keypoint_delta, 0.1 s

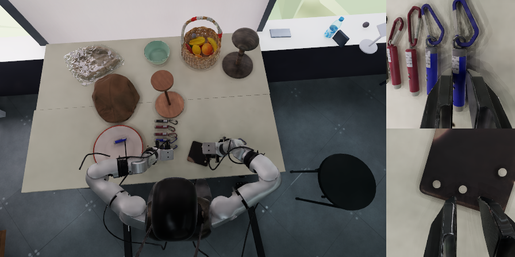R 83 958 177, -50 87 -1, 0 1 100, 21. L -140 972 206, 25 84 47, 4 48 -88, 12. Camera 989, 1 95 30, 100 -1 0

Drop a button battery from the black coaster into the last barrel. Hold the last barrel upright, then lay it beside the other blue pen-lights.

R500500500500500495500500504 L500497504500506490499495509
